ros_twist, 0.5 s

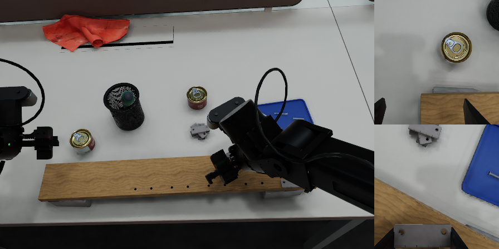R 287 -58 95, 42 25 -87, 52 -85 1, 46. L 292 352 143, 48 0 -88, 1 -100 1, 66. Camera -3 -10 691, 53 7 -85, 3 -100 -7

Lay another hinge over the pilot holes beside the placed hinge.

right_twist: {linear: {x: -0.077, y: -0.048, z: -0.001}, angular: {x: 0.00, y: 0.00, z: -0.54}}
right_gripper: {position: 0.041}
left_twist: {linear: {x: 0.000, y: 0.000, z: 0.001}, angular: {x: 0.00, y: 0.00, z: 0.00}}
left_gripper: {position: 0.066}
